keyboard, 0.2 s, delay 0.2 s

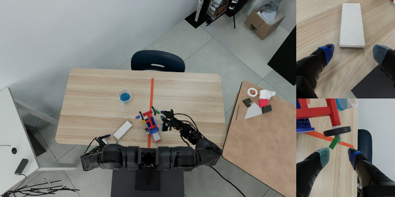R 81 1174 323, -68 42 61, 0 -82 57, 30. L -248 1291 180, 61 41 67, 74 0 -67, 64. Camera 1324, -1 94 35, 100 1 0

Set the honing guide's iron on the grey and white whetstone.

R> a4 r1 s5 k5 e6 j3
